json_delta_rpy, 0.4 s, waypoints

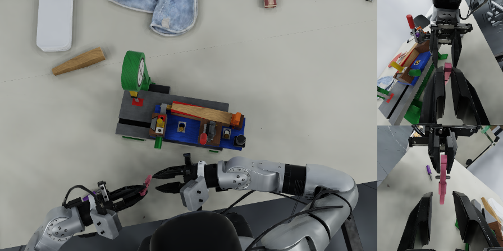R 187 49 95, 13 96 -25, 80 5 59, 23. L 174 88 110, 18 -97 -16, -81 -6 -58, 7. Camera 81 8 926, 25 -5 -97, -21 -98 0

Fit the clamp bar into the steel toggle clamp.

{"right": {"position": {"x": -8.3, "y": -59.2, "z": 8.0}, "rotation": {"roll": 0.1, "pitch": 0.1, "yaw": 0.1}, "grip": 0.29}, "left": {"position": {"x": 3.1, "y": -13.2, "z": -0.6}, "rotation": {"roll": -2.1, "pitch": 0.9, "yaw": 2.7}, "grip": 0.00}}
